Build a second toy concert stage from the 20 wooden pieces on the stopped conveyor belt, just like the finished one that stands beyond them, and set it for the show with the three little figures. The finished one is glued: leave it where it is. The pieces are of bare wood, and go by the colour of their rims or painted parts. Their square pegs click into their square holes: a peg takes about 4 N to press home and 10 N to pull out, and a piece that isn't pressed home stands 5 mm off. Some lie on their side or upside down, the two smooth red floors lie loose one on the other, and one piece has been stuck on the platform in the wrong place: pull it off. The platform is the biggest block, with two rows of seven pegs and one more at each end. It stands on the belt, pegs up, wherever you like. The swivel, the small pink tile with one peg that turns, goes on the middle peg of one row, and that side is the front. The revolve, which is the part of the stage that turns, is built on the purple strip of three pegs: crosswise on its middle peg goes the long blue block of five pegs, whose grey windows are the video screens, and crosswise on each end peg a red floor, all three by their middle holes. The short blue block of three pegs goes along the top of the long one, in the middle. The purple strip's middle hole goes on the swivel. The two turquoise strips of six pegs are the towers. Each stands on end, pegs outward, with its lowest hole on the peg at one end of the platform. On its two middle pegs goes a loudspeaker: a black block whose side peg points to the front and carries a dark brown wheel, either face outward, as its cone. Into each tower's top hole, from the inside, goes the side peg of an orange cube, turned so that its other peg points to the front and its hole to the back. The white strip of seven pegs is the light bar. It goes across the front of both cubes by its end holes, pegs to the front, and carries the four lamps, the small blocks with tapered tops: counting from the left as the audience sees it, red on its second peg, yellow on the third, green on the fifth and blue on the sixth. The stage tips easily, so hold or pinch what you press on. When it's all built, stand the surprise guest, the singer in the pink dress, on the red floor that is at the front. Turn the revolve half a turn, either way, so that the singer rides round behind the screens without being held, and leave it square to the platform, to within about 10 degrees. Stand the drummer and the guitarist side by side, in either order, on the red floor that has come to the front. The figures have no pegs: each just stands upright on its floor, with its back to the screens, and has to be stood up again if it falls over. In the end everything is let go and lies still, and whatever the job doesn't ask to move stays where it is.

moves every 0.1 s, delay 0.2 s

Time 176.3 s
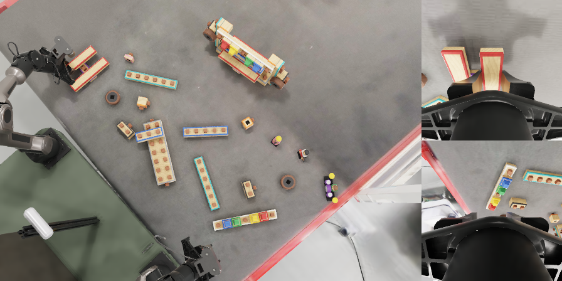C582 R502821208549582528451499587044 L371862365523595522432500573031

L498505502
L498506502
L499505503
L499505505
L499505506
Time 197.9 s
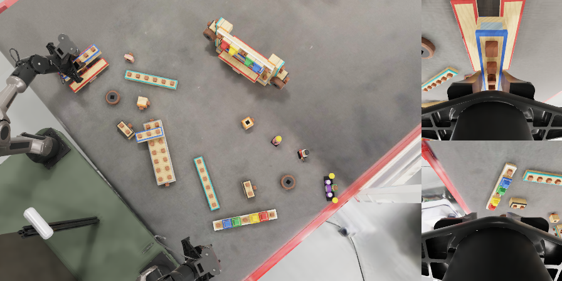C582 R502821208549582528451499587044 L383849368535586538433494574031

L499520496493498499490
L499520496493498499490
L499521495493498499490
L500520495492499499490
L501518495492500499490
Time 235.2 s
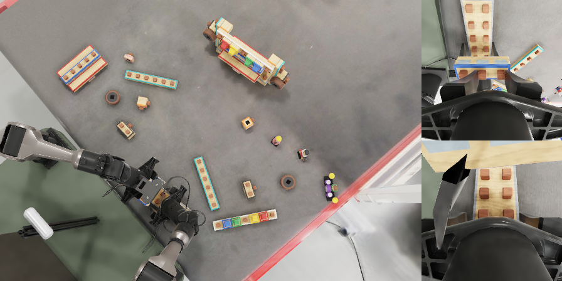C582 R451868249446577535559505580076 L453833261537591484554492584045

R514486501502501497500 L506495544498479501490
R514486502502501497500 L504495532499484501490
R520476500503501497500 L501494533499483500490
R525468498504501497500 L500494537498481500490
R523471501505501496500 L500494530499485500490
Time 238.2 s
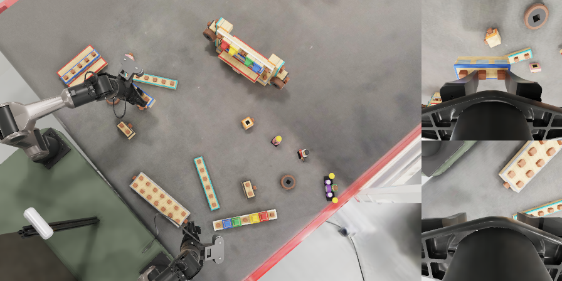C582 R487838214504599517487484598076 L433833340522595523415506553045

R538464497504486469500 L461504529499476503490
R538463498504487468500 L460504528499476504490
R536461499504487468500 L458505525499476504490
R534461500503487468500 L457505524498476504490
R532462501503487469500 L456505521498475505490
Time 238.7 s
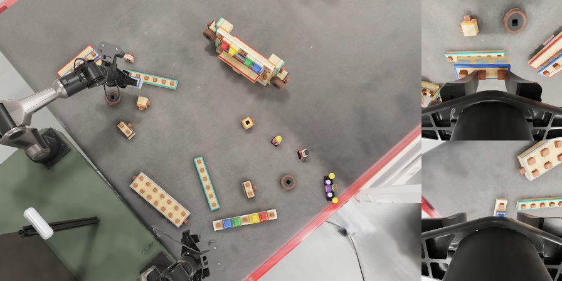C582 R493831208525595519464491593076 L420835352512596526402507520045

R531462502503488469500 L456506519498475505490
R528467505504492475500 L455507517498476505490
R526470507505496480500 L454507515498476505490
R525472509506499483500 L453507513497476505490
R525474509506500485500 L452507510497476506490
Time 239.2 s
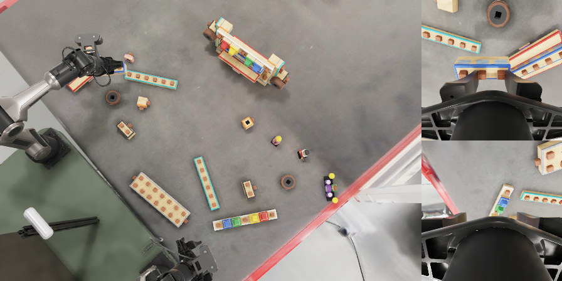C582 R495826206539589522450500587076 L406837360503597525401507485045

R525474510507500485500 L452508508497476506490
R524474510507500485500 L452508506497476506490
R522475510506499486500 L454509503496476506490
R518479509505499489500 L457508501496479506490
R513485507504499492500 L465507498497484506490
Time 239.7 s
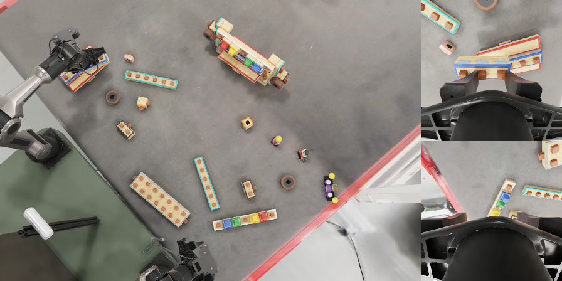C582 R498824206545586524451502587076 L390839364494597522412505452045

R508491505503500495500 L469506497497487506490
R505495503502500497500 L472506496497489506490
R503497502 L475506496497490506490
R501499502 L479505496497494506490
L483507496497496506490
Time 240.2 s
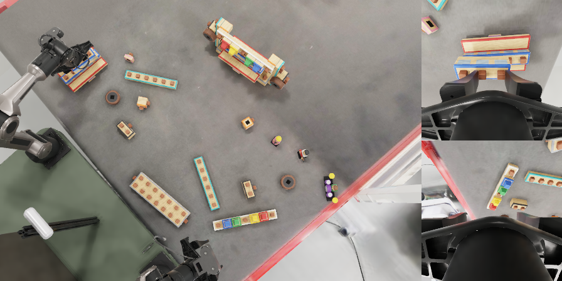C582 R502820208550582527450502587076 L382841365490598519423505436045

L485509496497498506490
L486511496497498506490
L486512496497498506490
L487512497497498506490
L487510498497499506490
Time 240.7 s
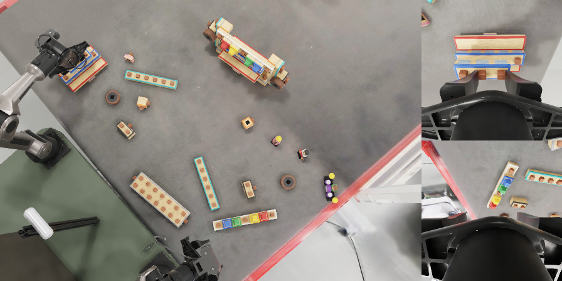C582 R502820208551582527450502587076 L380843364489598517426503432045

L488508498497499506490
L489508498497500506490
L490507498497500506490
L490507497497500506490
L490506497497500506490
L491505497498500505490
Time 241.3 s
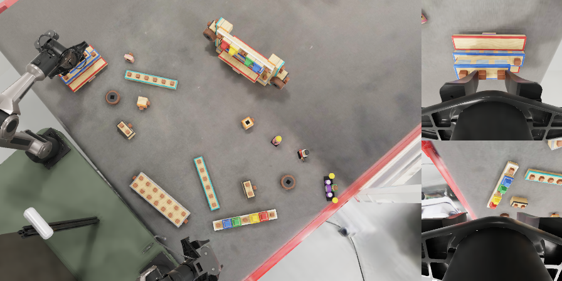C582 R502820208551582527451502587076 L379844364488598517427503431045

L494503497498500503490
L496502498
L497501498
L498500498
hold
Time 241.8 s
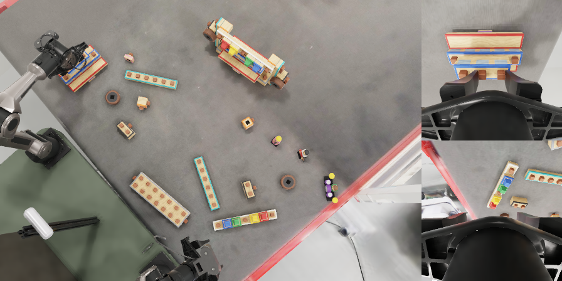C582 R502820208551582527451502587076 L377846364485598516427499431045

hold
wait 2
L500501499
L500502498
L500503499
L500504500
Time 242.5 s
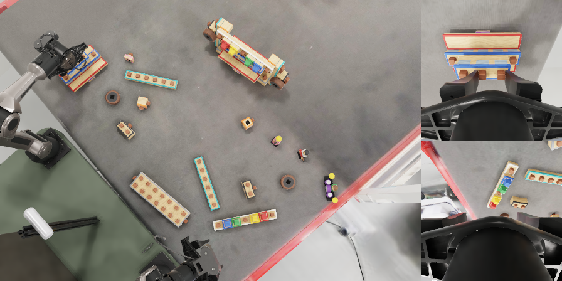C582 R502820208551582527451502587076 L376846363484598514427498431045

L501504501
L502504502
L503505501
L503506501
L502506503
